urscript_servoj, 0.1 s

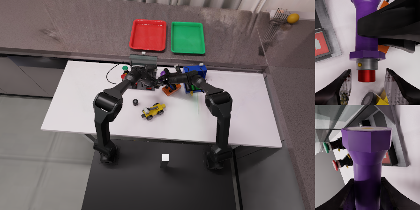R joints 19 127 -88 77 43 -8, 452 28 116, 26 81 -52, -30 -45 -84, 30. L joints -24 108 -82 -23 44 8, 395 60 135, 27 -38 -88, -35 -90 28, 40. Camera -179 37 995, 46 0 -89, 5 -100 2
servoj([0.3297, 2.2170, -1.5307, 1.3509, 0.7589, -0.1450]) # right
rq_move(179) # right
servoj([-0.4153, 1.8930, -1.4262, -0.4015, 0.7656, 0.1317]) # left
rq_move(152) # left

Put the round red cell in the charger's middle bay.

rq_move(255) # right
servoj([-0.4162, 1.9000, -1.4101, -0.4061, 0.7627, 0.1375]) # left
rq_move(153) # left
